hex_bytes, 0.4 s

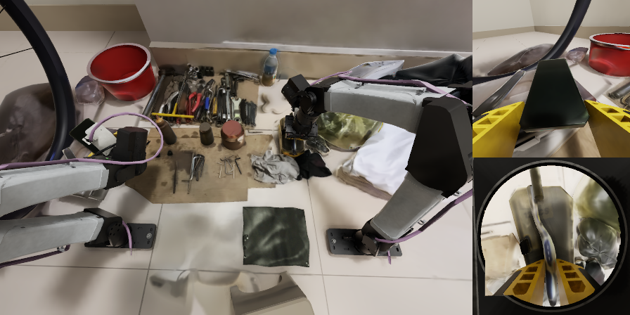R 204 556 369, 4 98 17, 99 -2 -15, 16. L -428 503 304, -81 27 53, 55 2 83, 81. Camera 613, -1 89 46, 100 1 0

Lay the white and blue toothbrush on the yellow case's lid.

7F8807841800800800FFF80080080080080080091E
